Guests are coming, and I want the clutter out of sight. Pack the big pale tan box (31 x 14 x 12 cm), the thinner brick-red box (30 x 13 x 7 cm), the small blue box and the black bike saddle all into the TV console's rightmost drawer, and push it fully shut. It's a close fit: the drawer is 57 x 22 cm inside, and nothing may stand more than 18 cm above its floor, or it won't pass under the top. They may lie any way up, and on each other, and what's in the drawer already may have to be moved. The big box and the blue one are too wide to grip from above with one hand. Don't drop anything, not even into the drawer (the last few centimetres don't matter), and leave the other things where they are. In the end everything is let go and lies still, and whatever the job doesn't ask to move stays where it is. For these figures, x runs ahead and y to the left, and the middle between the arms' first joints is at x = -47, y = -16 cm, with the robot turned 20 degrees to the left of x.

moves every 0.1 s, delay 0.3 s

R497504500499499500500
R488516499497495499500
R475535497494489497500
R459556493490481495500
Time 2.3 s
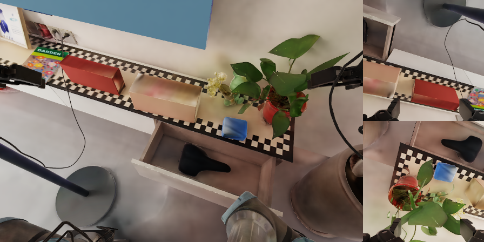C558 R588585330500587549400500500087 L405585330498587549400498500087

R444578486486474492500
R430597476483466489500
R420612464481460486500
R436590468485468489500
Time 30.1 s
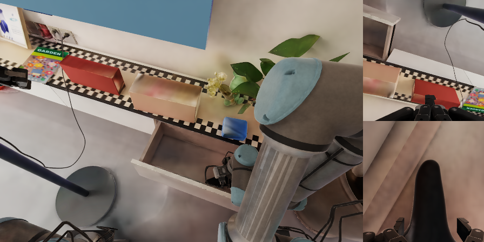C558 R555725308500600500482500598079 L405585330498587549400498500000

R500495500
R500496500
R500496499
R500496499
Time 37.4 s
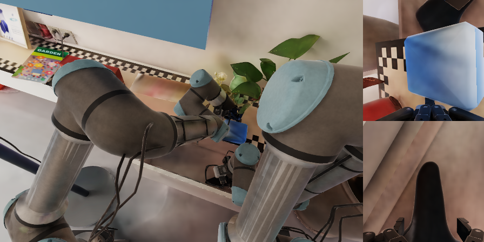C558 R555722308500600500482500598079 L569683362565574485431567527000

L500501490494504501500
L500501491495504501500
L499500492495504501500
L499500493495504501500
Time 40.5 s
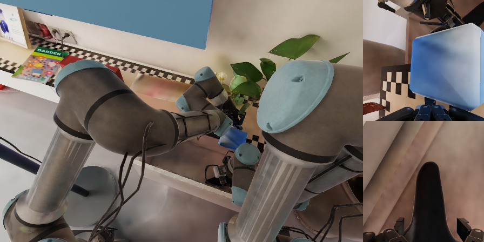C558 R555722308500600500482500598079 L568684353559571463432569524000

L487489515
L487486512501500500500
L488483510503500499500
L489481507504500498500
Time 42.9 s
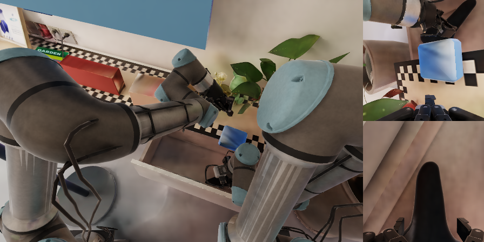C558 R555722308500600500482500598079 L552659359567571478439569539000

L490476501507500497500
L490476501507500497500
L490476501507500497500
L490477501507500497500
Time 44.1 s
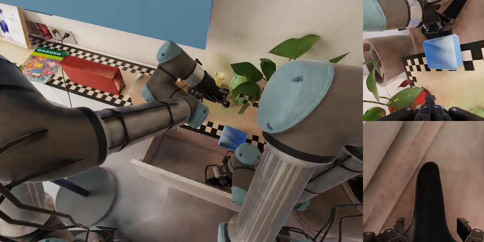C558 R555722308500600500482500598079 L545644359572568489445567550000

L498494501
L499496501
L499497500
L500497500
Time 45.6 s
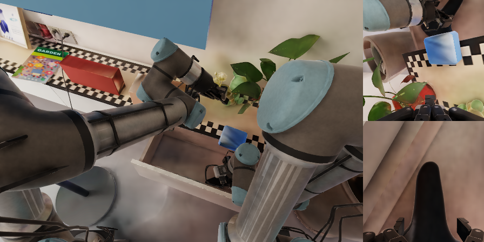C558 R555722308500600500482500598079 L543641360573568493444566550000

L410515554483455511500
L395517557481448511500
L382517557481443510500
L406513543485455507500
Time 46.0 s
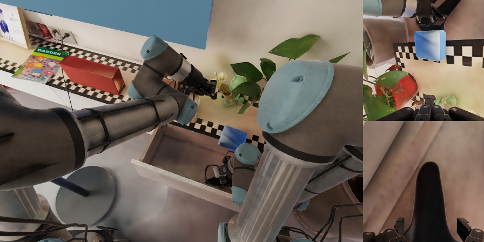C558 R555722308500600500482500598079 L532643369569572503431565532000

L398512539486452507500
L391511536486450506500
L379511534486444505500
L369511531486441504500
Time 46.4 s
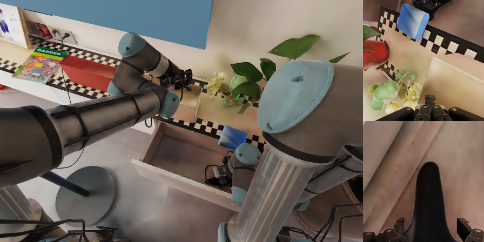C558 R555722308500600500482500598079 L504647384556580520421559486000

L398508522490454503500
L399507516491455502500
L402505511493456502500
L402504508494456501500
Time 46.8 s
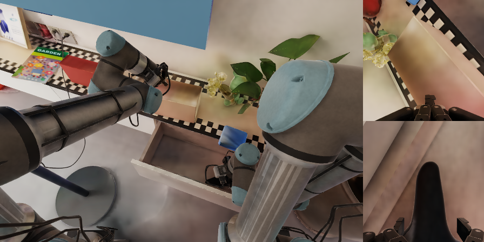C558 R555722308500600500482500598079 L476649392540585533434552446000

L407503505495459501500
L420503502496465501500
L440502500497474500500
L461502499498483500500
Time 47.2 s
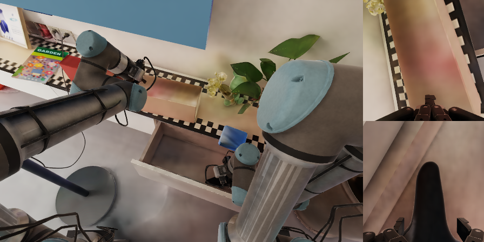C558 R555722308500600500482500598079 L454650396526588540457547423000

L477501499499490500500
L488501499499495500500
L494501499
L497501499
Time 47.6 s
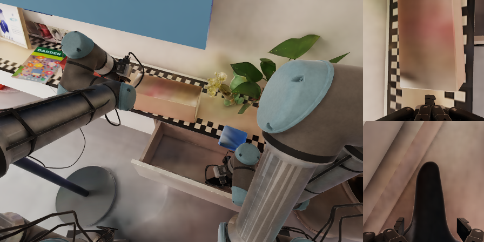C558 R555722308500600500482500598079 L441651396517589542473546415000

L498501500
hold
hold
hold
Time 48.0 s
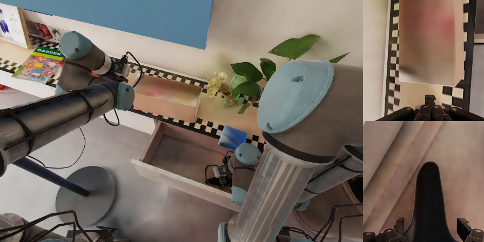C558 R555722308500600500482500598079 L438651396516589542476545414000

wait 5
R501500501500501499500
R501499502501502497500
R501497503503504494500
R500494506505507490500
R499491508509510486500
R498487511513513484500
R496482514517516482500
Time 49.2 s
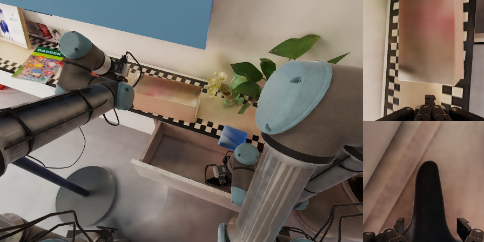C558 R555721309503600501484499599079 L439651396516589542476545414000

R493476517522518483500
R489470519527520484500
R484464520531521486500
R479458519535522489500
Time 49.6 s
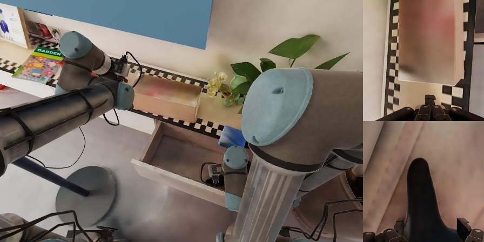C558 R554718311518598511495490599079 L439651396516589542476545414000

R475454518538521493500
R472450515540521498500
R470449511540519502500
R469450507538517505500
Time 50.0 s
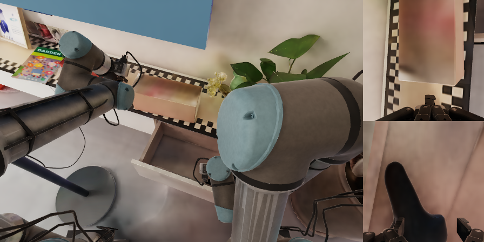C558 R551709316534589531509464593079 L439651396516589542476545414000

R470453504535515507500
R473458501531512508500
R478465499526510508500
R484474498519507507500
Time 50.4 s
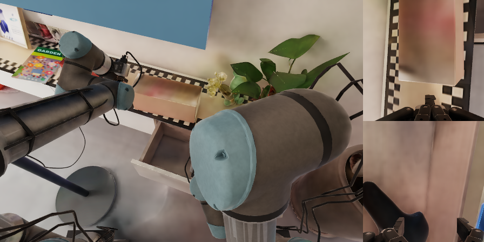C558 R544697319540575552523437574079 L439651396516589542476545414000

R490483499512504505500
R494491499507502503500
R497496499503501501500
R498498499
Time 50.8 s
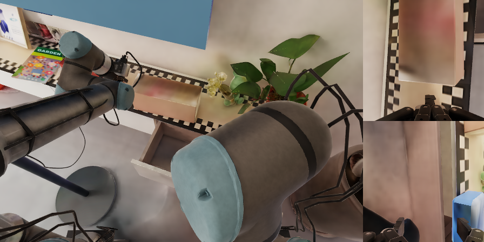C558 R539689319540566564532425557079 L439651396516589542476545414000

R499500499
hold
hold
hold
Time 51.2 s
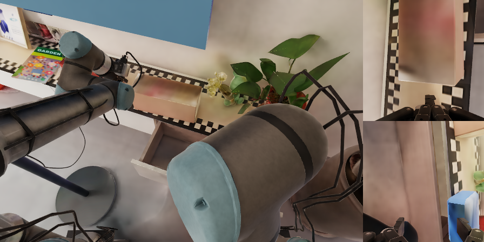C558 R538688319540564565533424555079 L439651396516589542476545414000

hold
R504498505501501499500
R508497509502503497500
R511497513503504495500
R514497515504505493500
R515497516504505492500
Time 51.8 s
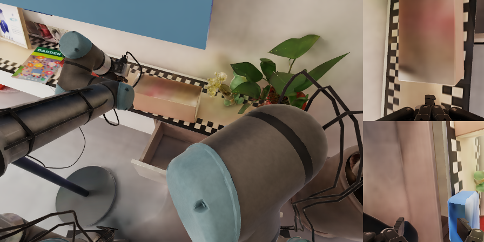C558 R538688319541564565533423555079 L439651396516589542476545414000

R516497517504505492500
R516497517504506492500
R516497517503506492500
R516497517503506492500
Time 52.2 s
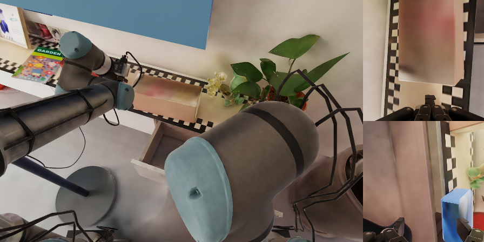C558 R541687323546560565531420551079 L439651396516589542476545414000

R516497517503506492500
R517497517503506492500
R517497517503505492500
R517497517504505492500
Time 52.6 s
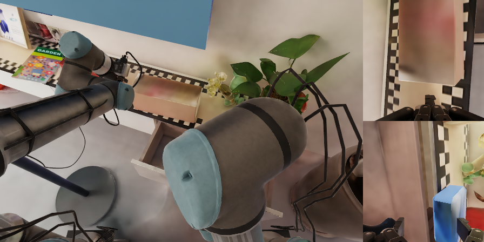C558 R545686327554554565528416547079 L439651396516589542476545414000

R516497517504505492500
R516498517504505493500
R516498517503505493500
R516499517503505493500
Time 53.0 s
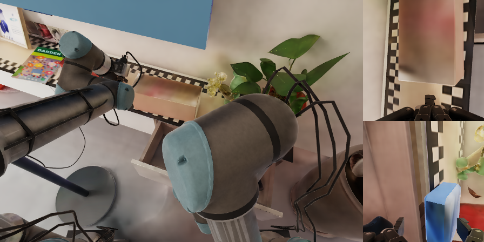C558 R549685331560548564524413543079 L439651396516589542476545414000

R515499516503505494500
R513500513502504495500
R512500512502504496500
R511501511502503496500
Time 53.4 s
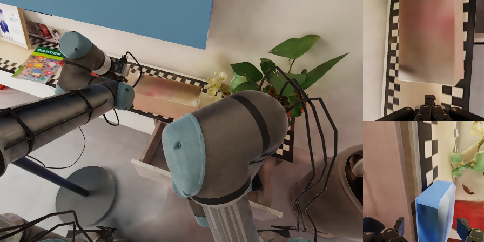C558 R553684335565543562521411540079 L439651396516589542476545414000

R510501511501503496500
R508501508501502497500
R508500508501502497500
R508500507501502497500
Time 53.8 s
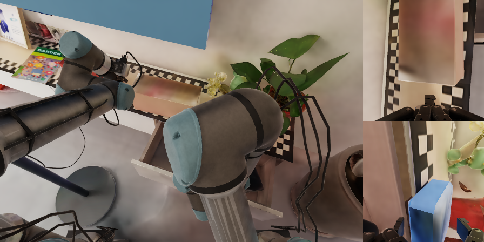C558 R555684338568540561519409538079 L439651396516589542476545414000

R508500507501502497500
R507500506501502498500
R505497505
R504494503
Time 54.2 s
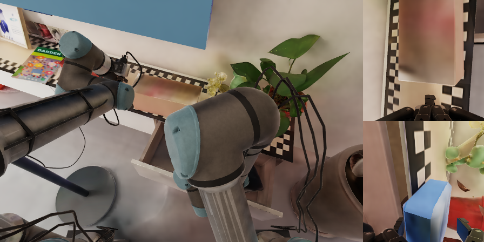C558 R557684340571537560517408536079 L439651396516589542476545414000

R503491502
R502489501
R501487500
R501487500
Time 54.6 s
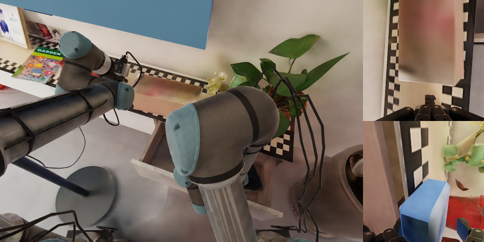C558 R558683341572536560517408536079 L439651396516589542476545414000

R501490500
R501493500
R501496499
R501498499
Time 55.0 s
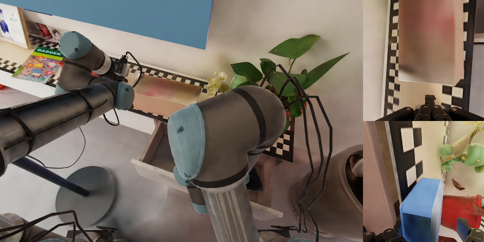C558 R558680342572536560517408535079 L439651396516589542476545414000

hold
hold
hold
hold
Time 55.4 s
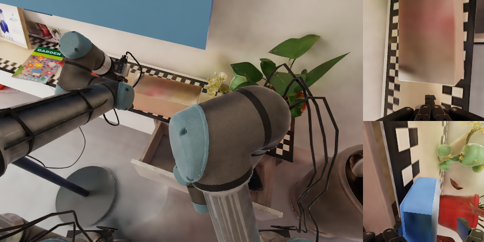C558 R558679342572536560517408535079 L439651396516589542476545414000

hold
R500501500500500500460
R500501500500500500460
R500500500500500500460
hold
R500500500500500500460
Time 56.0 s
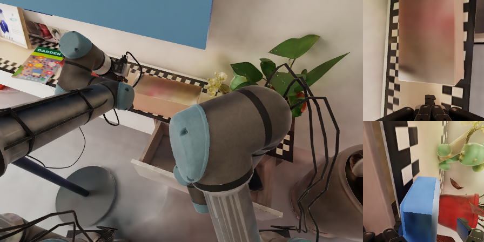C558 R558679341572536560517408535079 L439651396516589542476545414000

R500500500500500500460
R500496500500500500460
R499492499500500500460
R499489498500500500460
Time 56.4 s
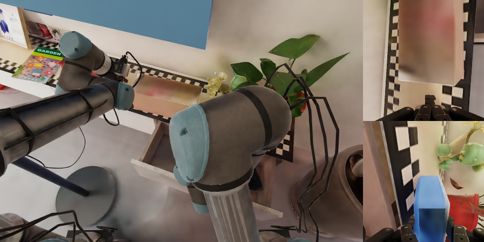C558 R558679341572536560517408535047 L439651396516589542476545414000

R499485498
R498483497
R497481496
R497484497
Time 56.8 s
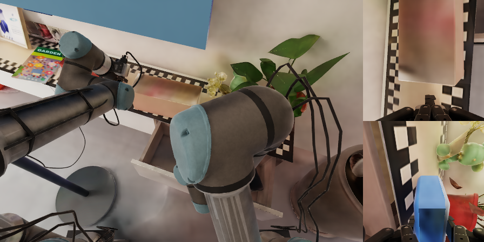C558 R558677341572536560516408536047 L439651396516589542476545414000

R498488497
R498492498
R499496499
R499497500
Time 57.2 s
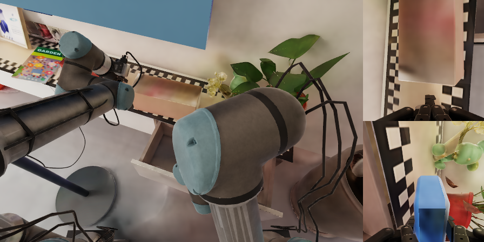C558 R558673340572536560516408536047 L439651396516589542476545414000

R499498500
hold
hold
hold
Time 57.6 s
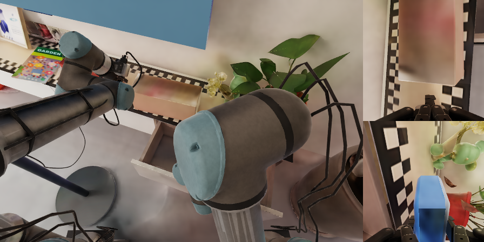C558 R558673340572536560517408536047 L439651396516589542476545414000

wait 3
R488499485495494498490
R465499451484481494490
R451500414474469489490
R452501403472466487490
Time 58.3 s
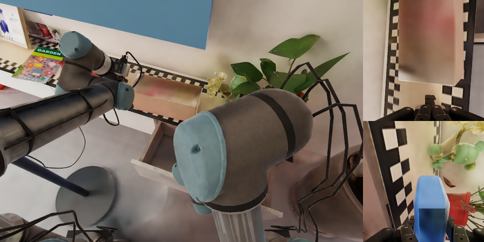C558 R557672340572536560516408535047 L439651396516589542476545414000

R465502420478473489490
R480502445485482493490
R491502469492490496490
R496501485496495498490
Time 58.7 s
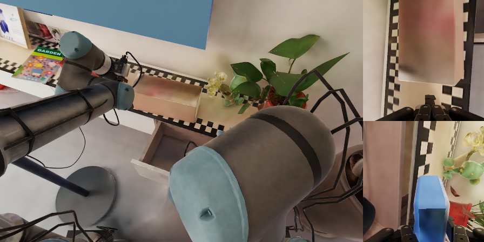C558 R546672322560543567499416555047 L439651396516589542476545414000

R498501493498498499490
R499501497
hold
hold
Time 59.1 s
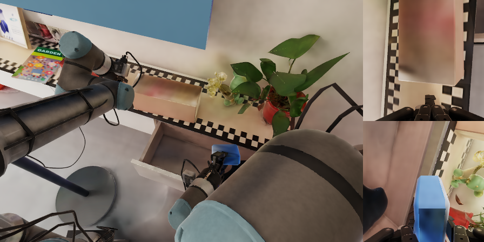C558 R543672315556546569491420560047 L439651396516589542476545414000

hold
hold
hold
R502502502498499499490
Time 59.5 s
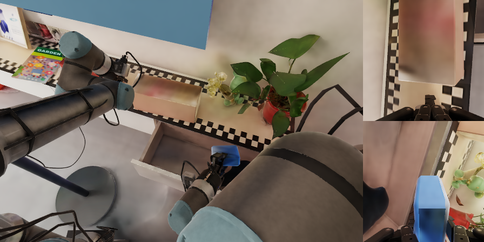C558 R543672314555546569491421560047 L439651396516589542476545414000

R503505503495498498490
R505508503492497496490
R506512503488496495490
R508515503485494494490
R509518504482492493490
R510520504479491492490
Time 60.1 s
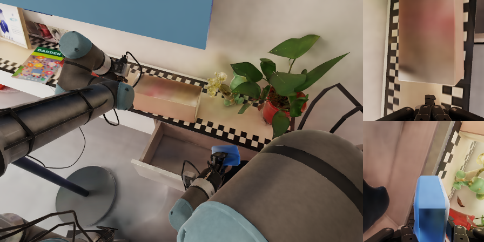C558 R544674315555548568489424563047 L439651396516589542476545414000

R511522505477489491490
R511524505475487491490
R511525505474485491490
R511526505473483492490
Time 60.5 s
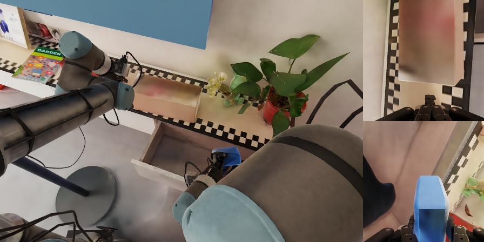C558 R546678316554556563480435574047 L439651396516589542476545414000

R511526505472481493490
R510525505473479493490
R509524505473477494490
R508523505474475495490
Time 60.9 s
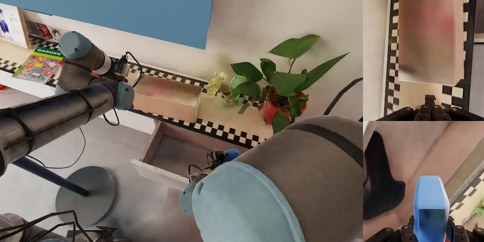C558 R549684317551565556467455583047 L439651396516589542476545414000

R507521506475474496490
R506520506477473497490
R505518506479473497490
R504516507481473498490
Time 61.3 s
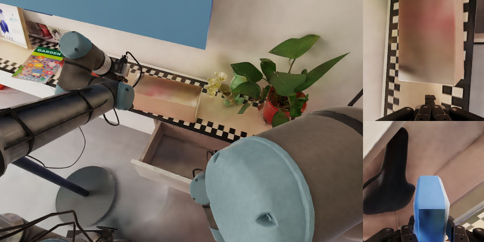C558 R551690318544575549449476583047 L439651396516589542476545414000

R503514507483473499490
R502512507485473499490
R502510507487474500490
R501508507489475500490
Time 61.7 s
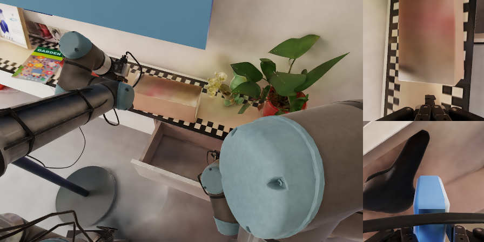C558 R552695320535583543431491572047 L439651396516589542476545414000

R501506507491477500490
R501504506493479500490
R501503506495482501490
R501502505496485501490
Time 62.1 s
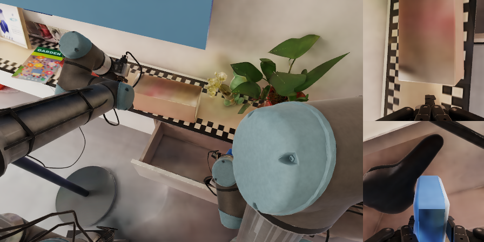C558 R553697322525588540417498556047 L439651396516589542476545414000

R500501504497488501490
R500501503498491500490
R500500502499494500490
R500500501499496500490
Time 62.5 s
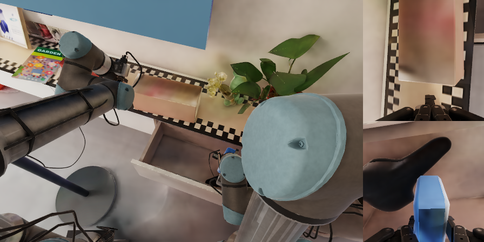C558 R553698323519590540410500544047 L439651396516589542476545414000

hold
hold
hold
hold
